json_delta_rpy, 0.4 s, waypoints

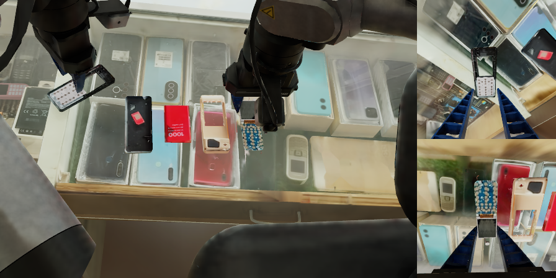R 436 0 14, 0 0 -100, -1 100 0, 36. L 472 318 44, 0 0 -100, -80 -60 0, 42. Camera -14 188 690, 49 -14 -86, -7 -99 12

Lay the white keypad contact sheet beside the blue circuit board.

{"right": {"position": {"x": 0.0, "y": -0.4, "z": 11.6}, "rotation": {"roll": 0.1, "pitch": -0.1, "yaw": -0.1}, "grip": 0.47}, "left": {"position": {"x": -2.0, "y": 2.6, "z": -5.1}, "grip": 0.41}}
